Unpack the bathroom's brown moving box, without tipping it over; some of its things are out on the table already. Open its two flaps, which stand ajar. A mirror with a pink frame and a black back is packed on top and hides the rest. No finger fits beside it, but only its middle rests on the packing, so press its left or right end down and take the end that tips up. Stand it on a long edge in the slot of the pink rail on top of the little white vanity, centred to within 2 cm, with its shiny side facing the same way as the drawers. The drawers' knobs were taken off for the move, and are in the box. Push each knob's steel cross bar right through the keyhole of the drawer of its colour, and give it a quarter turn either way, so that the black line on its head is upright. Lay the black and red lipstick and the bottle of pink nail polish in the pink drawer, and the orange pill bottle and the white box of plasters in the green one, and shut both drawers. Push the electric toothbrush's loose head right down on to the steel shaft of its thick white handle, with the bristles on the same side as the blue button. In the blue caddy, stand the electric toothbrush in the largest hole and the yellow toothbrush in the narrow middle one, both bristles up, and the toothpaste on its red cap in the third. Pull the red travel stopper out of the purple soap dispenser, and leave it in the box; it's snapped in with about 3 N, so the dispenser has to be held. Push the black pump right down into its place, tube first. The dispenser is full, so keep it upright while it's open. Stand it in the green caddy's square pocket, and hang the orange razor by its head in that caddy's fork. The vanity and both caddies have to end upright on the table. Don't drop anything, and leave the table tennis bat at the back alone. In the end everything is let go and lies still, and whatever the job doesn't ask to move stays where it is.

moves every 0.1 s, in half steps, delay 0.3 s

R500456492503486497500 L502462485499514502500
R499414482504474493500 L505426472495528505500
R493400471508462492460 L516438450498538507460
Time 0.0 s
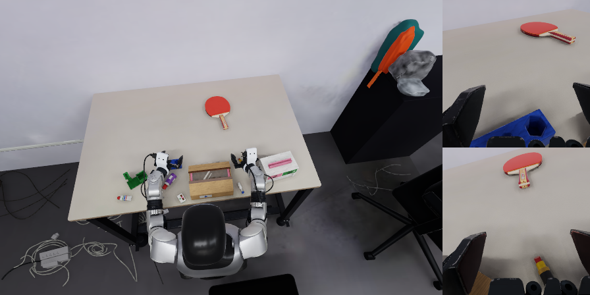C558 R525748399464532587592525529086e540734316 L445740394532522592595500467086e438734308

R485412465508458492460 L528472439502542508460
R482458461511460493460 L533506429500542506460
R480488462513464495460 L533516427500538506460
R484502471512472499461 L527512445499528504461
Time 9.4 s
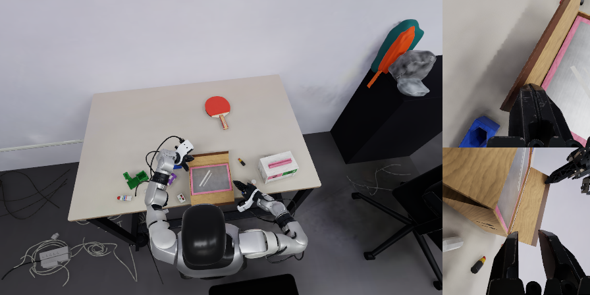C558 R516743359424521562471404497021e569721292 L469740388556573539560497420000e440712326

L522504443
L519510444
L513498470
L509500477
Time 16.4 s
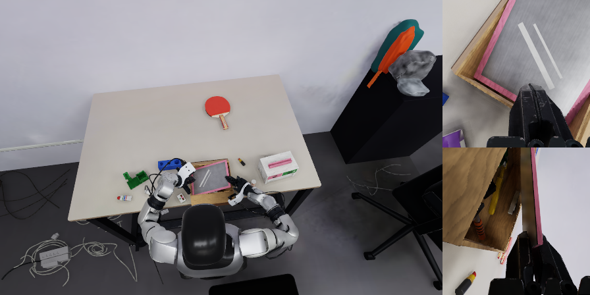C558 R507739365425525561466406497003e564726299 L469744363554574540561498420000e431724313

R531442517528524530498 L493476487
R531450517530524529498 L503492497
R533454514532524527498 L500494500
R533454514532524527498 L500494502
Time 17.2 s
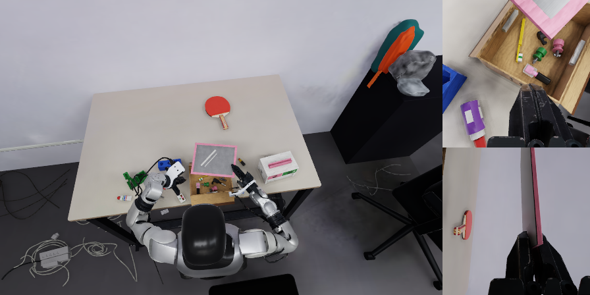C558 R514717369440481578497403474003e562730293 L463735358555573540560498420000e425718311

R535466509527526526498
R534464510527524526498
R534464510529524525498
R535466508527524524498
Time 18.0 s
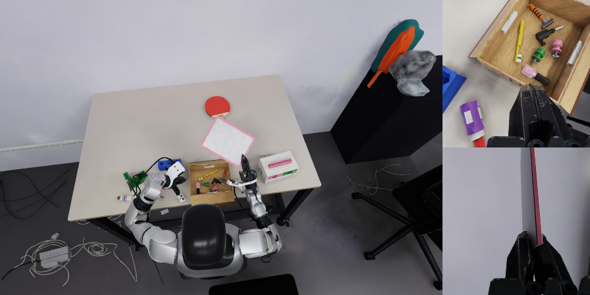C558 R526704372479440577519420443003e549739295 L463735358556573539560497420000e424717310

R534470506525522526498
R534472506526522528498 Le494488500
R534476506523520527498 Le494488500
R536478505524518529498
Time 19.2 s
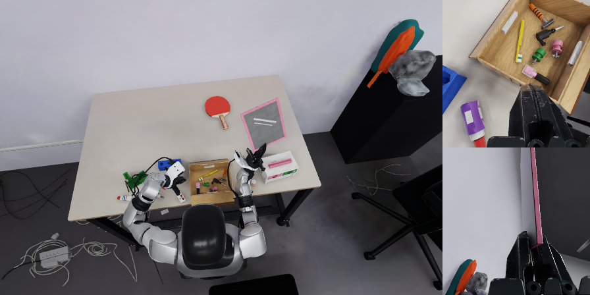C558 R548690375547420537523470407003e530736315 L463735358556573539560498420000e423716310

R533484506521512532498
R528486505519510532498
R526488506517510533498
R521492503515508535498
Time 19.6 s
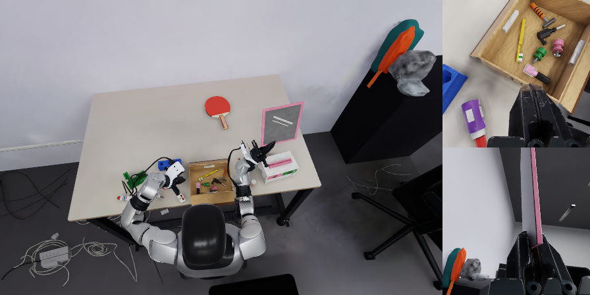C558 R557687375568430521518488402003e526729322 L463735358556573539559497420000e422715309

R517494504513506536498
R511496503509504537498
R507498504506502538498
R502500501504500538498 Le493486498
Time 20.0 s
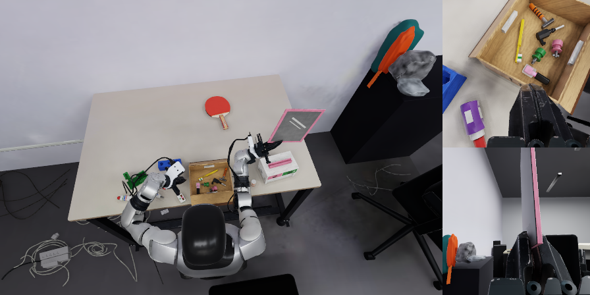C558 R562687376583445511513500401003e524722328 L463735358556573539560498420000e422715309

R500502500501500537498 Le491484498
R496502499499498537498
R491502498499496537498
R487504497497494538498e463468501
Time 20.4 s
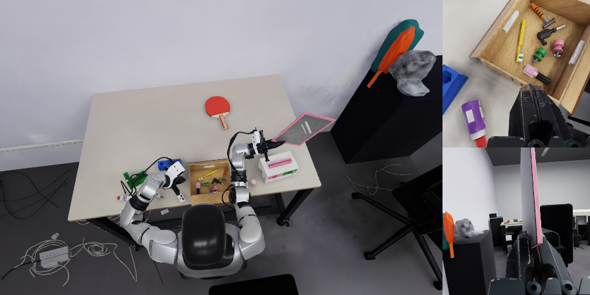C558 R565690376595470508510505401003e520716331 L463735358555573540560498420000e421714309

R486504495497494536498e463468499
R486506493494494533498
R487506491491492531498
R480506495492488533498 Le493486498
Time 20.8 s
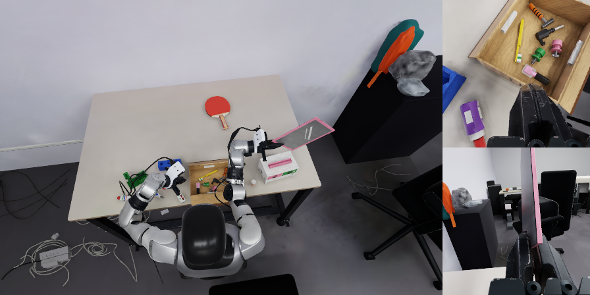C558 R563695376599502511511505401003e514710331 L463735358556573539560498420000e421713309

R478508495492488535498 Le493484498
R478508495492488535498
R478510495492488533498
R478510495492488533498
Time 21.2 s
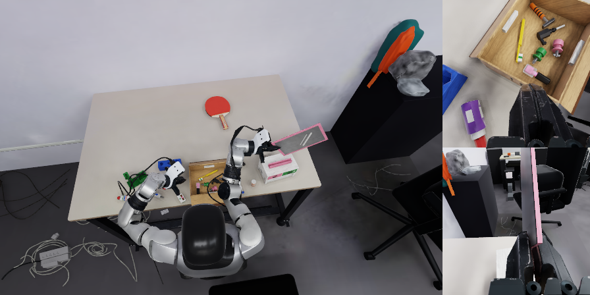C558 R561700375596525514514502401003e510706331 L463735358555573540560498420000e420712309

R477510498492488533498e484456496
R477512498492488533498e487454497
R482514494492488533498
R492504494494492518498
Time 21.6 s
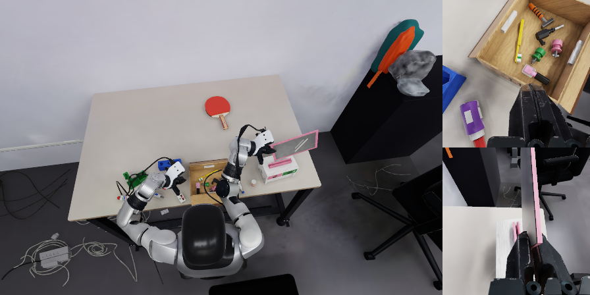C558 R557705374585550518521500402003e508701331 L463735358556573539559498420000e420711308

R498500499500496508498 Le496486499
R499498502502498501498 Le496486499
R500496502504498499498
R500494502501498498498
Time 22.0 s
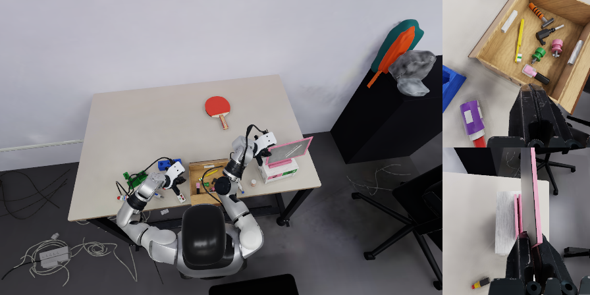C558 R553711373571568518527498404003e507695331 L463735358555573540560498420000e420711308

R501494504503496497498e493492496
R499494504504496499498e493490496
R504492499
R504486501503500495498
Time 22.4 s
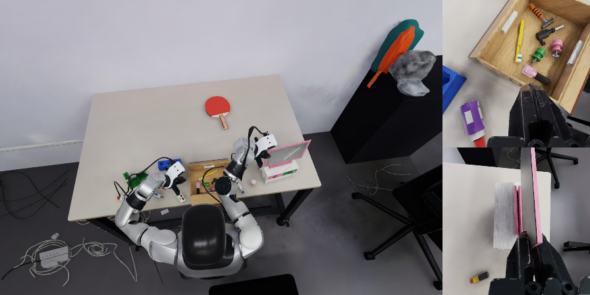C558 R553714373567571519528499404003e507695331 L463735358556573539559498420000e419710308

R506480500502500493498
R506478500502500491498
R509474502503502489498
R508474500503502489498
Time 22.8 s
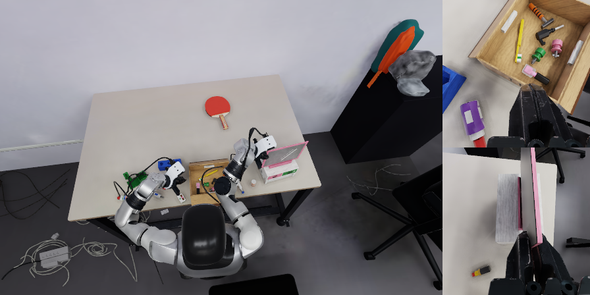C558 R552717373564574520530500405003e506695330 L463735358556573539559498420000e419710308

R508474500503502489498
R508476500504502491498
R504482501502500493498
R501490504
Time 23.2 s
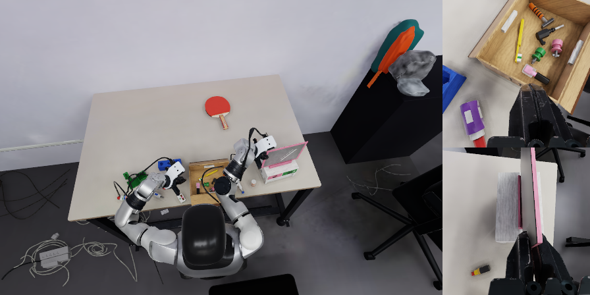C558 R552717373564574520530500405003e506695330 L463735358556573539559498420000e419709308

R501494504
hold
hold
hold
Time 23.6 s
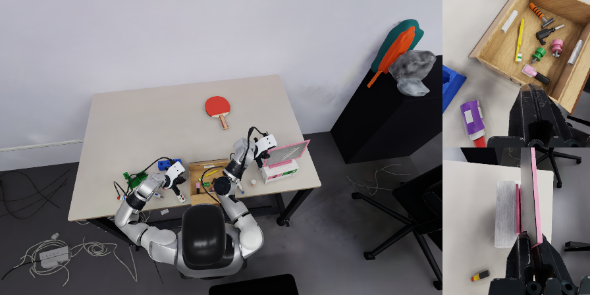C558 R553714373567571520529499404003e506694330 L463735358556573539559498420000e419709308

hold
R496504501
R492508500499500504498
R492510500
R494512501
R494512501
R494514501
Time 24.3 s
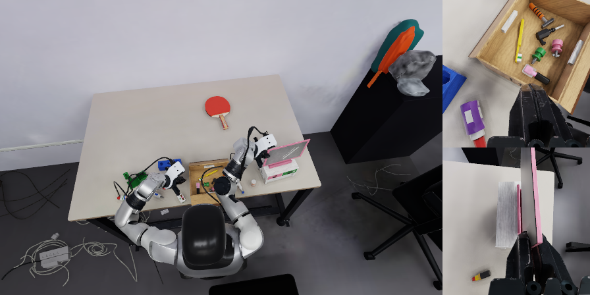C558 R553714373567571520529500404003e506694330 L463735358556573539559498420000e419709308

R496516501
R496516501
R496516501
R496516501
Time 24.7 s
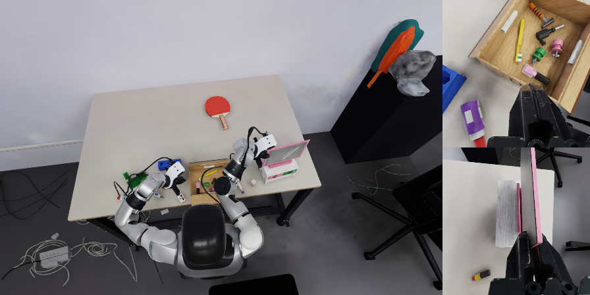C558 R552715373567571520529499404003e506695330 L463735358556573539559498420000e419709308

R496518501
R496520499
R496522499
R498522499
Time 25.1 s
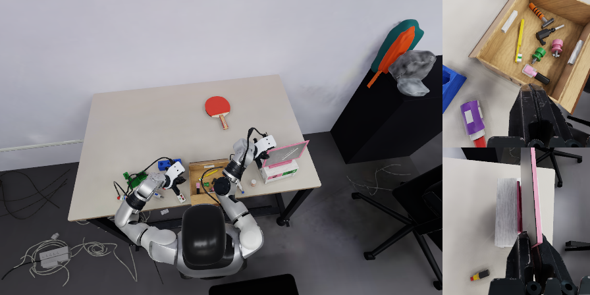C558 R552717373567572520529499404003e506696330 L463735358556573539559498420000e419709308

R498522500
R498522500
R498514499
R498508499
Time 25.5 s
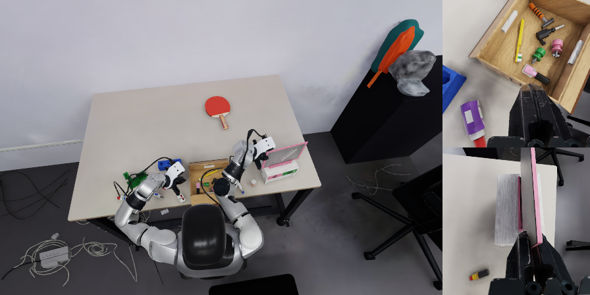C558 R552720374566572520529499404003e505697330 L463735358556573539559498420000e419709308

R498508499
R498508499
R498508499
R498508499
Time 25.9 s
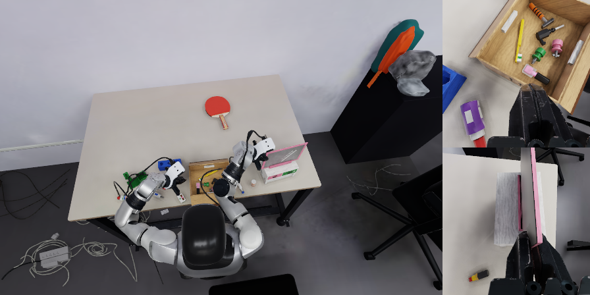C558 R552721374567572520529500404003e505698330 L463735358556573539559498420000e419709308

R498508499
R498508499
R500506498
R500506500
R500506500
R500506500
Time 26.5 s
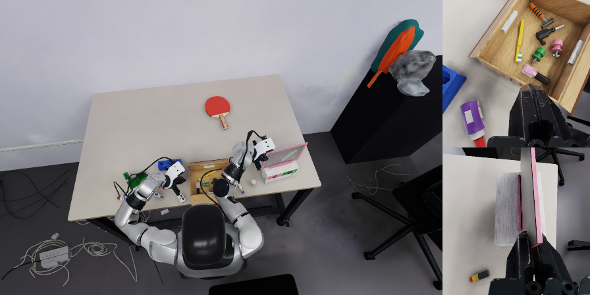C558 R552721373567572520529501404003e505699330 L463735358556573539559498420000e419709308

R500506500
R500500500
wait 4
R500500500502500500529 L485508500495510514534
R500500500502500500528 L470514497490518525534
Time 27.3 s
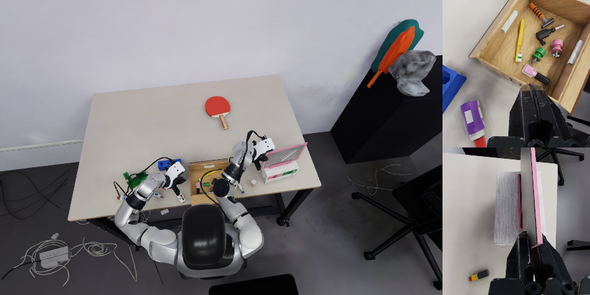C558 R552721373567572520529500404003e505699330 L463735358556573539559498420000e419709308

R489480497504502499519 L458524496488524534523
R476464494 L456532491484526535505
R459454502504490499500 L454534491484528535500
R450456515506480499500 L452532492486528535500
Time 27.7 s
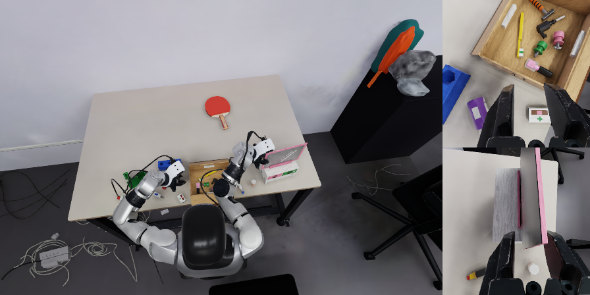C558 R551721373566573520530499405030e504698329 L460736358550580532552502415033e419704309

R455468532507468496500 L450532490488528534500
R463480547509460496500 L452530490490530532500
R467484556511456495500 L452528490491532531500
R469488556509454496500 L450526490491534531500
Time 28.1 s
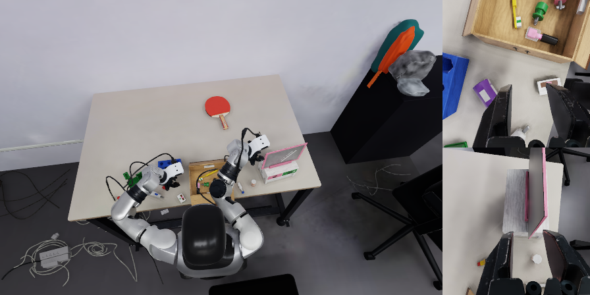C558 R544715375563572528538502408030e502695328 L452740357538591518536503407033e419699311

R471488555511454495500 L450524490493536529500
R469488556511454495500 L450524490495538528500
R469488556511454495500 L450524490496538526500
R467488556511454495500 L452524490496540524500
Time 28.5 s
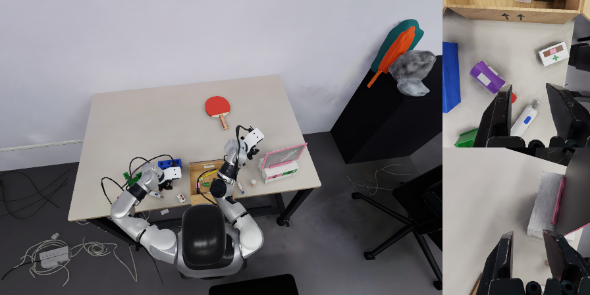C558 R539714385554569548562506422030e504696329 L445744355524597506515503401033e419698311

R470492551510456491500 L451524488495540522500
R469496549509456487500 L450526484495540520500
R474502544508456483500 L450528484497542519500
R477504539507458480500 L450528484496542517500
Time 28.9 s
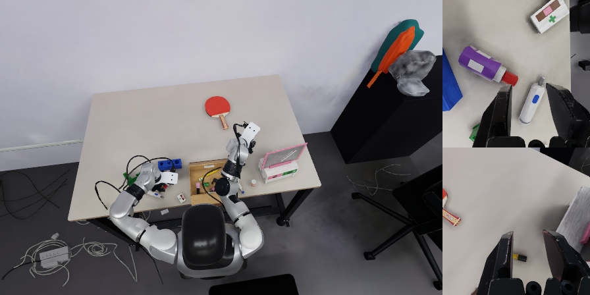C558 R535713395540565565581508442030e509698332 L437748354511599501491502400033e418698310

R481510532508462475500 L468518490497528511500e497492497
R484512527509464471500 L484510494497512505500e500488500
R492516518509470465500 L495506495
R497514513511474462500 L499506494
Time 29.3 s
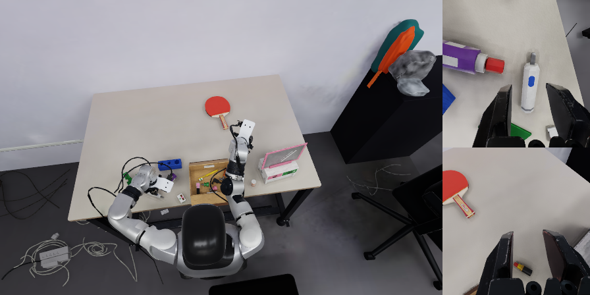C558 R532716402529560575593500464030e514703333 L430752351501600498468498405033e418698308

R501514506513478462500
R506516500512482460500
R507516494515478461500e518566473
R505516488515474463500e524568467
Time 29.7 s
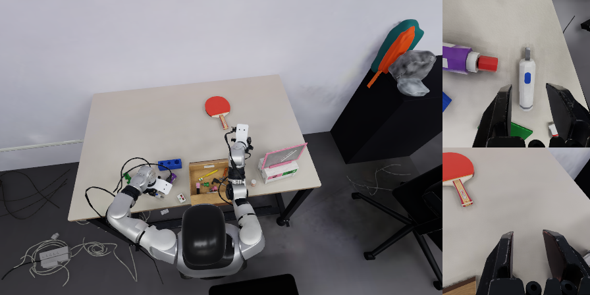C558 R532724403527554580596479481030e519713331 L429752351500600496466496406033e418697308

R503510481518468473500
R493506479518464481500
R491492488516474490500
R486486487513474501500
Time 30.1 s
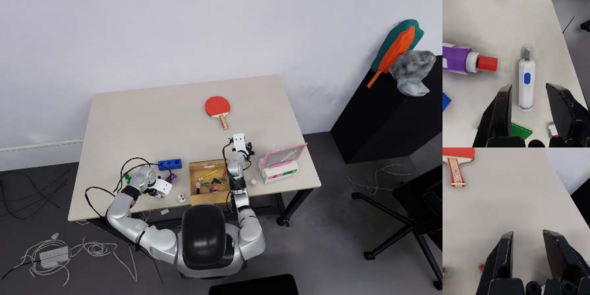C558 R533732401526547585592462493030e523723327 L429752351500600496467496406033e418697308

R488490485510474506500
R491494482508476508500 Le500488502
R489488488508482506500 Le502488501
R494486491506484509500 L499504496
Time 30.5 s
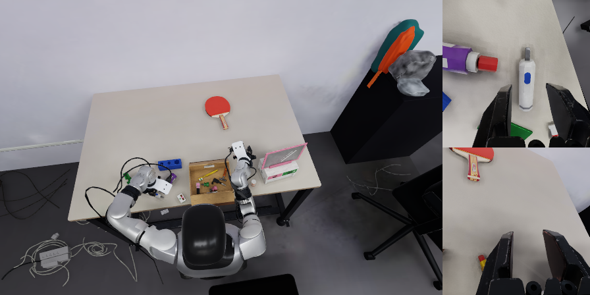C558 R532735398513541590590456507030e530731321 L429752351500600496467497406033e418696308

R497488488506486509500 L499506496
R497490486505484511500
R499488488505486513500
R501486489507488511500
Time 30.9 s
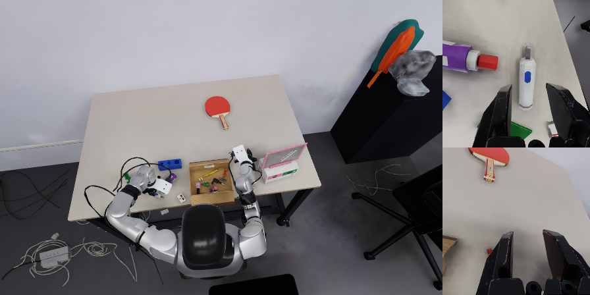C558 R530736395500541591589459518030e534734318 L429752351500600496467497406033e418695309

R505486495506494509500
R508484498505498505500
R511484501505502505500
R511484501507502502500
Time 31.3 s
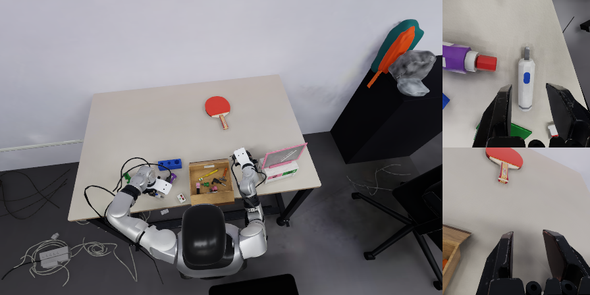C558 R528737393489541590589464528030e537735315 L429753351500600496467496406033e418695309

R511486501507504502500
R511486501505504503500
R509490502
R504494501
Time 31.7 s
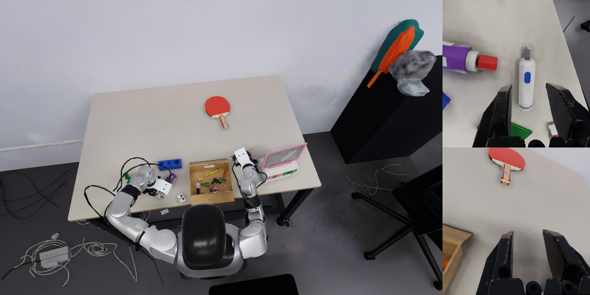C558 R528736393487540591589464528030e537735315 L429752351500600496467496406033e418695309

R502496500
hold
hold
hold
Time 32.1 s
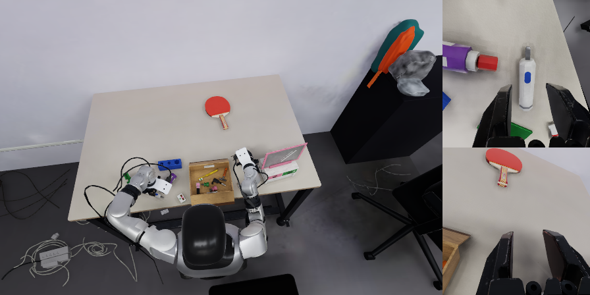C558 R529735393488539591590465527030e537735315 L429752351500600496467496406033e418695309

hold
L500518500
L498532499502502500500
L495540497
L493536498
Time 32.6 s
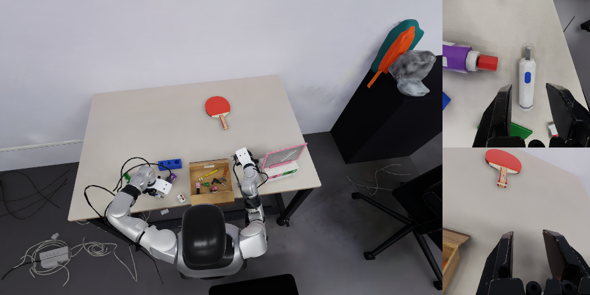C558 R529735393488539591590465526030e537735315 L429753351500600497467497406033e418696309

L494530500
L493524498
L493522496
L495516495
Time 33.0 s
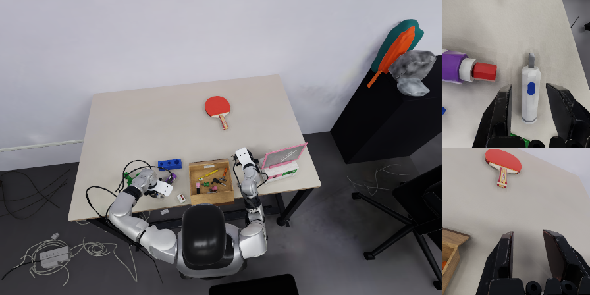C558 R529735393489539591590465526030e537735315 L429758351501600498466498406033e418697310

L495516495
L495518495
L495520495
L495514495499500502495
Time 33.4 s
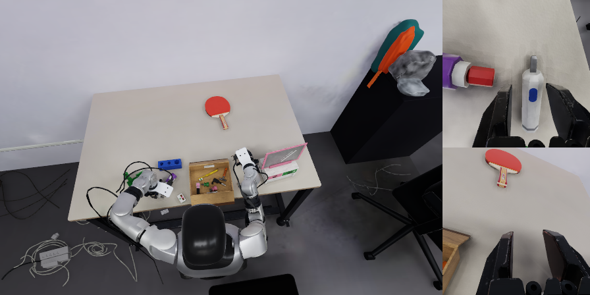C558 R529735393489539591590465526030e537735315 L429761352501600498466498406033e419699310

L495508495499500502494
L495506495
L495506495
L495504495
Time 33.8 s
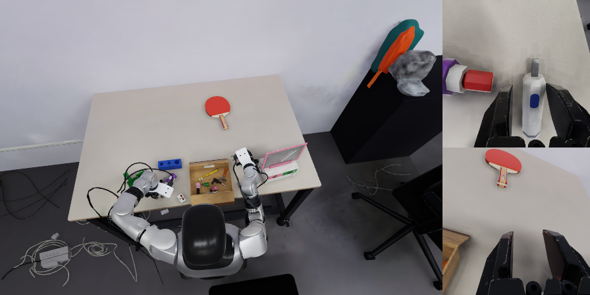C558 R529735393489539591590465526030e537735315 L429763352501600498466498406030e419700311

L497504497
L499502496500500500472
L500502498500500500472
L500500498500500500481
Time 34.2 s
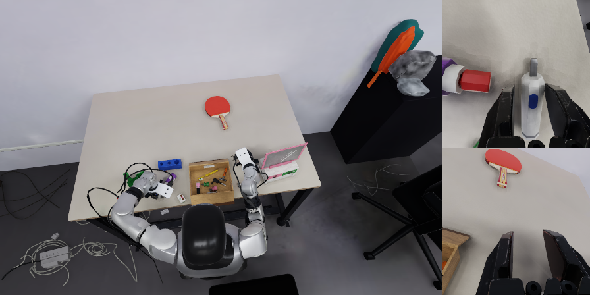C558 R529735393489539591590465526030e537735315 L428764351500600498466498406028e419700310

L500500500500500500481
L502500500500502500481
hold
hold
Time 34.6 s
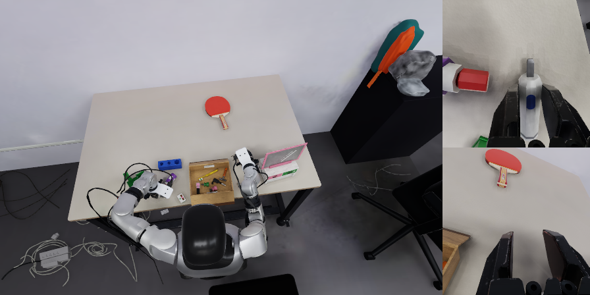C558 R529735393489539591590465526030e537735315 L428764351500600498466498406020e419699310

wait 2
L503462505503494495490
L507422511506490492490
L519422524510480481490
L529446532512474474490
L528464538513468472490
L526464543517466471490
L524462545517466471490
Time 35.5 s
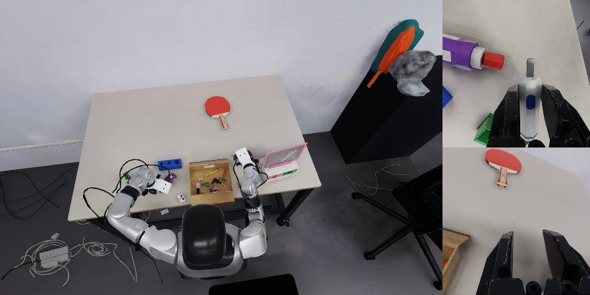C558 R529735393489539591590465526030e537735315 L429754353506600502473503404020e418696308

L524462545517466471490
L522462546517464471490
L524462545519466468490
L524462545519466468490
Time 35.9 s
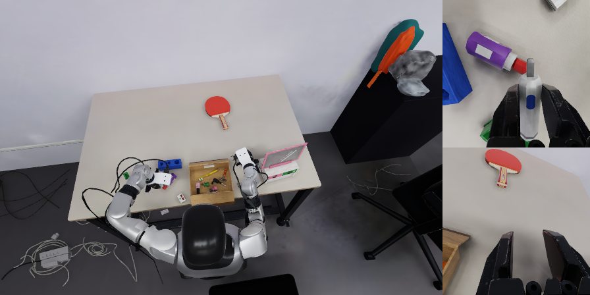C558 R529735393489539591590465526030e537735315 L433749359520597511493513401020e418696308

L524464543517466469490
L521466540517468469490
L521468540518470466490
L520468538520470466490
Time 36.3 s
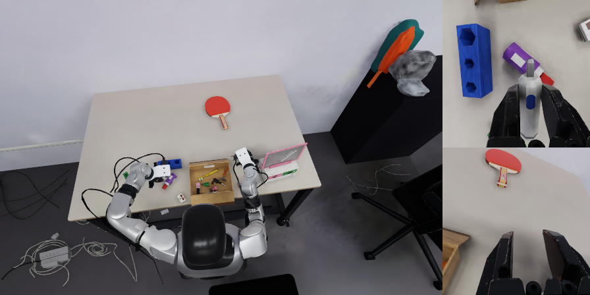C558 R529735393489539591590465526030e537735315 L437743367534590528519523405020e418696308

L518466539520470466490
L518466539520472466490
L520468536522474465490
L520468536522476465490
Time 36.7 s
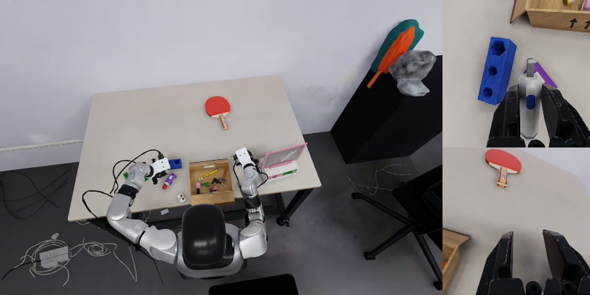C558 R529735393489539591590465526030e537735315 L439740372542581542538526411020e417697308

L520466536524476465490
L518464537525478462490
L517466533525478462490
L517466533527480462490
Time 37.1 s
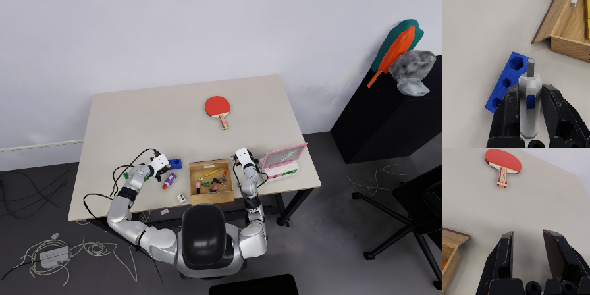C558 R529735393489539591590465526030e537735315 L442737378547565559559526424020e417700306

L513466534530480463490
L515464533530482463490
L510464532530482463490
L506464531530480463490e510544498
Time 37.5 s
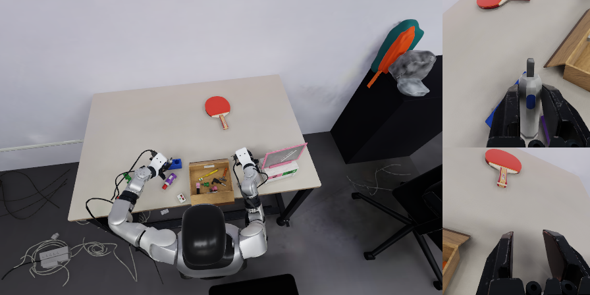C558 R529735393489539591590465526030e537735315 L444736382551547572573521435020e417705305

L504466530530480463490e515548500
L500462531532478465490
L498462532533478467490
L498476523525484475490
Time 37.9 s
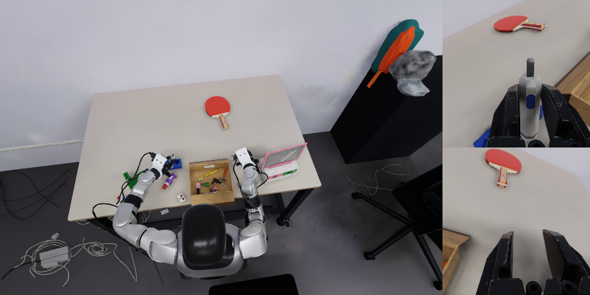C558 R529735393489539591590465526030e537735315 L447735386550528582582514445020e418711305

L494488516516490483490
L490496511512492491490
L494500510510494491490
L498502507510494491490
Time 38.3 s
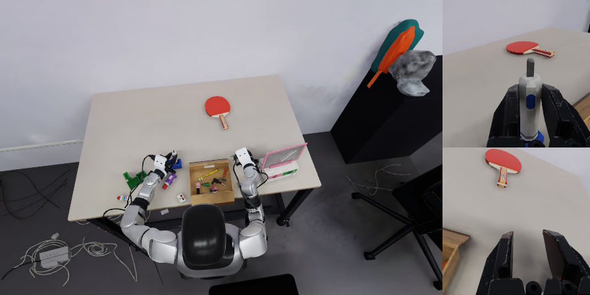C558 R529735393489539591590465526030e537735315 L448733390544507590590505456020e422719306

L498502507510494491490
L497498505507496496490
L497492503
L498490500
